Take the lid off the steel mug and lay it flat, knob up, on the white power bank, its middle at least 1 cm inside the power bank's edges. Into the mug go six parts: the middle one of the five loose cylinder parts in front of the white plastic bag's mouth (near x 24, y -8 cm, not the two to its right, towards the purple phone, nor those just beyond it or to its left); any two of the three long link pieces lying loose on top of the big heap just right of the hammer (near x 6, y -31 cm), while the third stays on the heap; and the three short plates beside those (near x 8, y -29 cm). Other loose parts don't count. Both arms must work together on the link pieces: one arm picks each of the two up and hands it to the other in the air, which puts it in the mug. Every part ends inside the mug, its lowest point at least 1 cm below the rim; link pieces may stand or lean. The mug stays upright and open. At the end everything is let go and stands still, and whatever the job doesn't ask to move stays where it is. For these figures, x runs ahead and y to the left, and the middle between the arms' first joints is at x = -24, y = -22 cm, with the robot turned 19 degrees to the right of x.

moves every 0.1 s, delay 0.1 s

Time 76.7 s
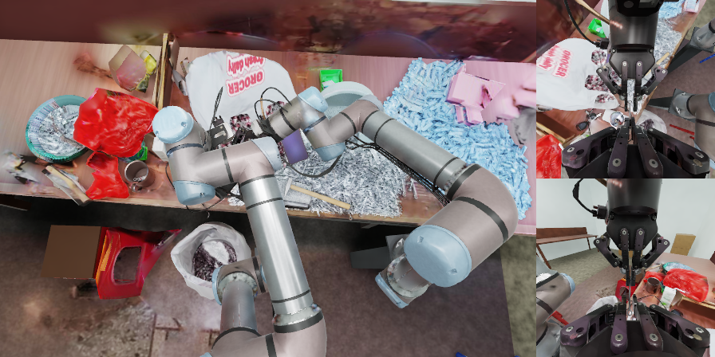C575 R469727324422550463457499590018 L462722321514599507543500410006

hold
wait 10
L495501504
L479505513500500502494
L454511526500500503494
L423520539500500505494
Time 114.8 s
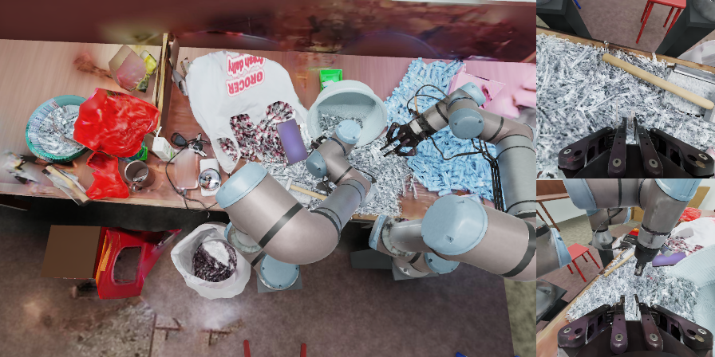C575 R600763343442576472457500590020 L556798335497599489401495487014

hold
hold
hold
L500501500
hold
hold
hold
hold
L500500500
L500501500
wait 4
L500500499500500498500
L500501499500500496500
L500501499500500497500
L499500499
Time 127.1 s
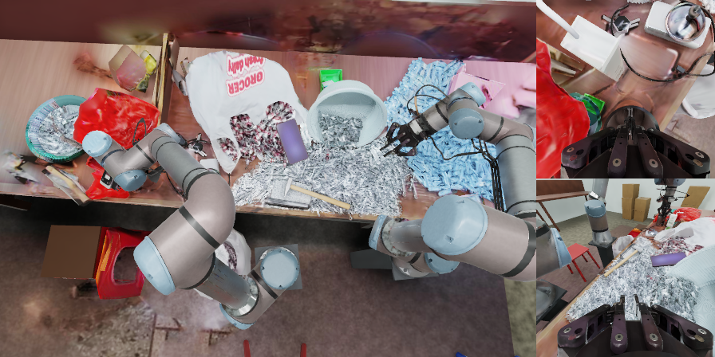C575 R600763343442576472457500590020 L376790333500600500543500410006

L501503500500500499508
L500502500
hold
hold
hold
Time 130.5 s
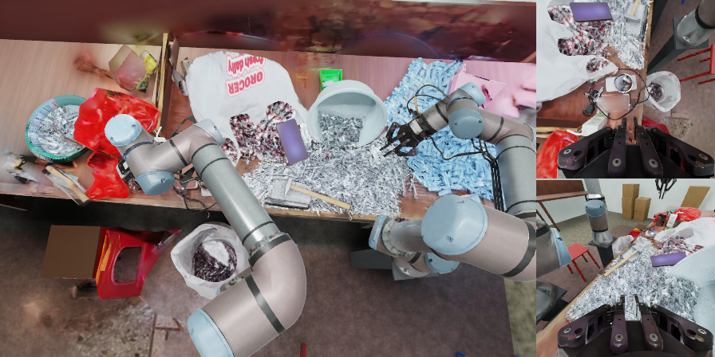C575 R600763343442576472457500590020 L416745323501600500499500400014

L544519541499515499500
L565527556498522497500
L587535566498528497500
L608542571497533496500
L589534555498527497500
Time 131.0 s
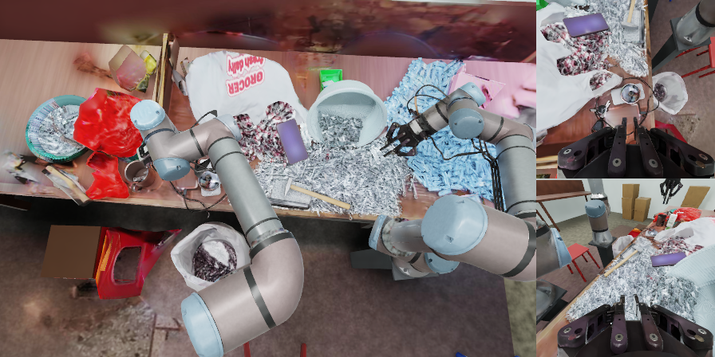C575 R600763343442576472457500590020 L434753338503600498478498402014

L604538553497530496500
L620541547496533496500
L598534536497527497500
L617538531496532497500
L631542522495536497500
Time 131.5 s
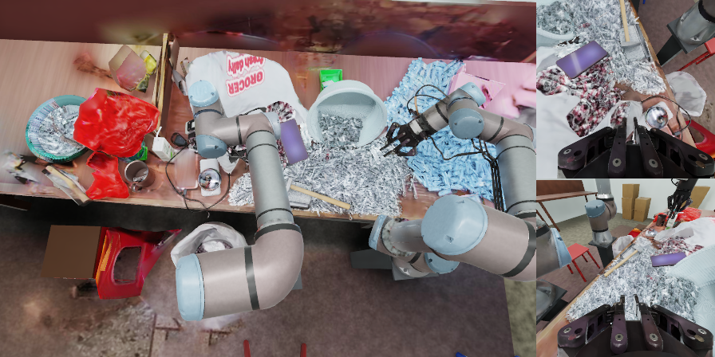C575 R600763343442576472457500590020 L466764353505600493449497414014

L607534514496529497500
L622539505495533497500
L630541493495535497500
L604533491496528498500
L613536481496532498500
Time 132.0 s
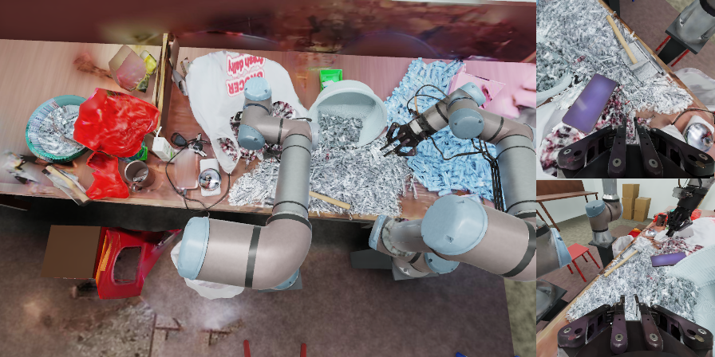C575 R600763343442576472457500590020 L499774356505599487425495434014

L614537470495533499500
L619539459495536499500
L592531465496528499500
L586530459496527500500
L577528457496525500500
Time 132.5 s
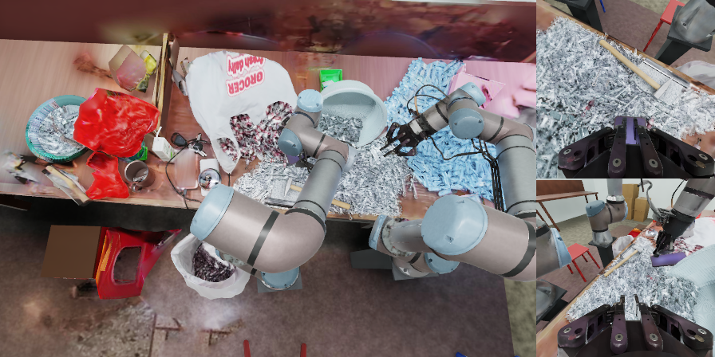C575 R600763343442576472457500590020 L535785346501598481406494466014

L571526455496524500500
L560523458496522500500
L545517466497517500500
L529512477498511500500
L516507487499506500500
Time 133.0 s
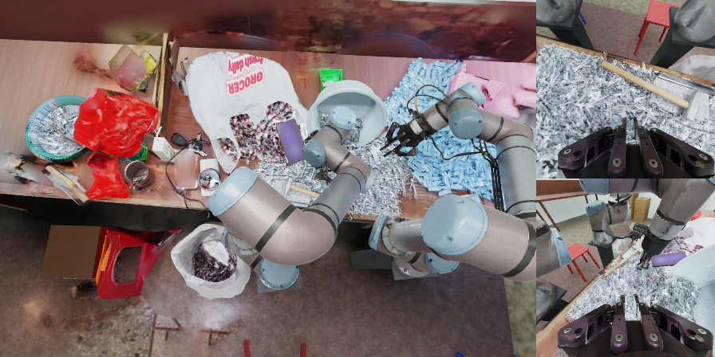C575 R600763343442576472457500590020 L553792334496597478401493487014

L508504493500503500500
L504502497
L502501499
hold
hold
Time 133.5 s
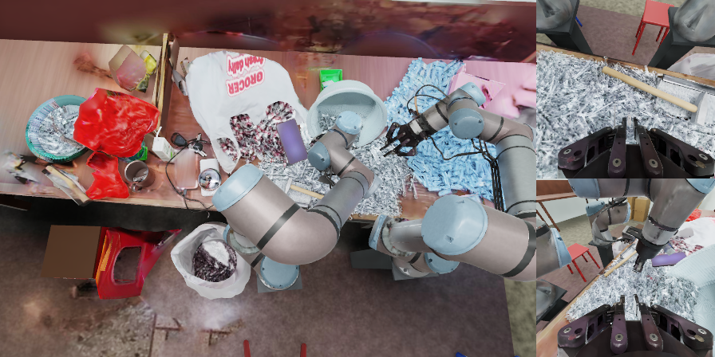C575 R600763343442576472457500590020 L555793332495597478401493490014

hold
L500503500
L500505500
L499507499
L499508499
L499508499
L499507499501500500500
L499507499
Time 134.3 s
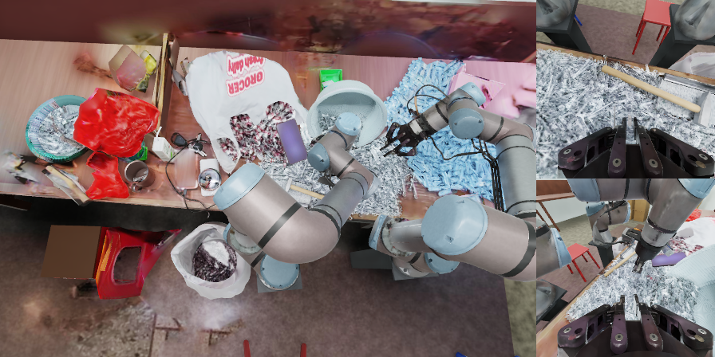C575 R600763343442576472457500590020 L555795332496598478401493490014

L499506499
L499505499
L500505499
L500505499
L500505499
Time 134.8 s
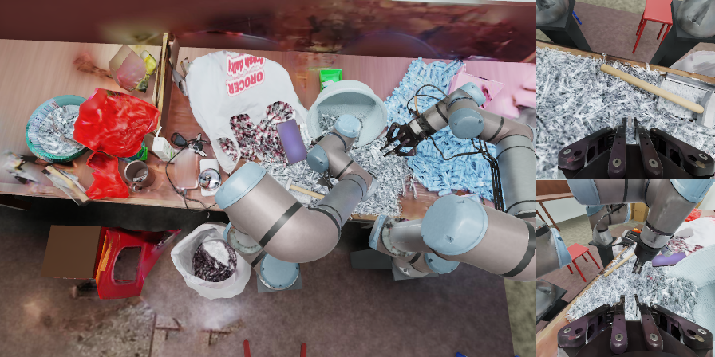C575 R600763343442576472457500590020 L555796332496598479401493490014

L499505499501500501500
L499505499
L499505499
L499505499
L499505499
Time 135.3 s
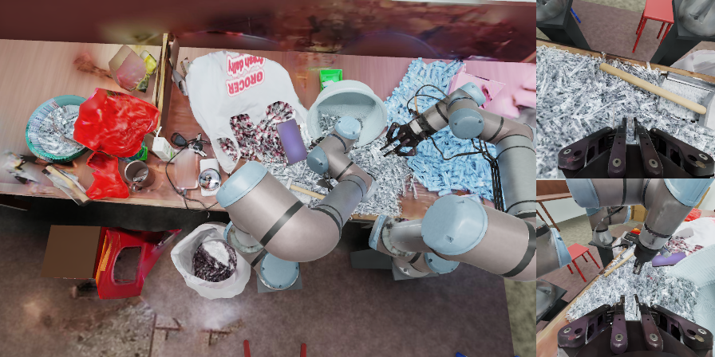C575 R600763343442576472457500590020 L555797332495598480401493490014

L499505499
L500504499
L500502499
hold
hold
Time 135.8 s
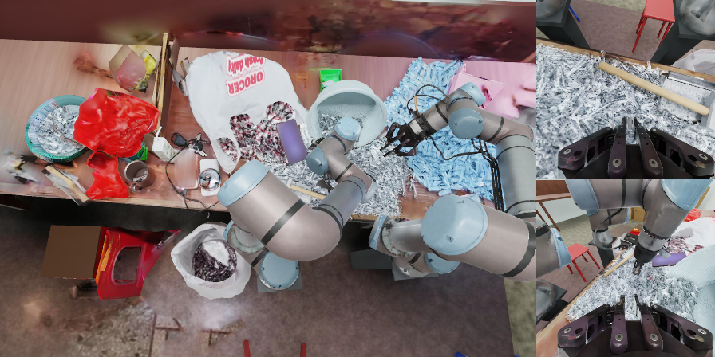C575 R600763343442576472457500590020 L555799331495598480401493490014

hold
L499501500
L499502500
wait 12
L500501499
hold
hold
hold
hold
hold
hold
L501501500
hold
hold
hold
hold
L500500500500500500490
L500500500500500500490
L500500500500500500490
hold
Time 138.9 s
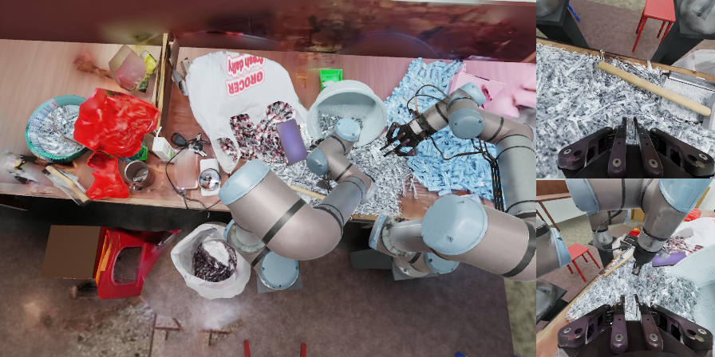C575 R600763343442576472457500590020 L555799331495598480401493490006

L499497499
L499497500
L499497500
L500498500
hold
hold
hold
hold
L500499500
L500500500
L500501500
L500500500
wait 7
L500479501
L500457501
L484447497
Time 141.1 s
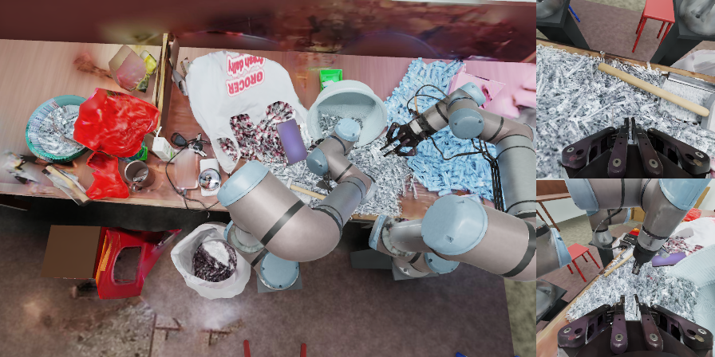C575 R600763343442576472457500590020 L555797331495598480401493490006

L469444492
L454447488
L444450484
L455463487
L467476490
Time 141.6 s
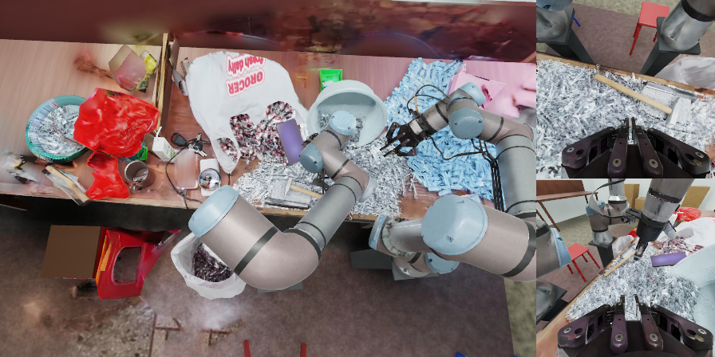C575 R600763343442576472457500590020 L544780328495598480401493490006

L481487494
L490494497
L495497498
L498499499
hold
